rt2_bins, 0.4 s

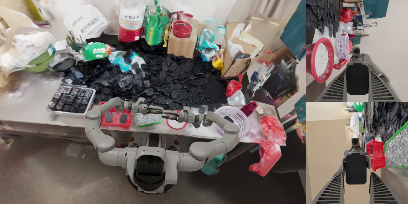R 426 -70 210, 7 100 0, -5 1 -100, 67. L 455 -49 211, -7 -100 0, -1 0 100, 53. Camera -196 -19 1346, 54 3 -84, 7 -100 1

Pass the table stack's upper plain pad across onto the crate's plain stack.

0 132 113 125 120 127 130 110 130 140 129 137 129 126 149
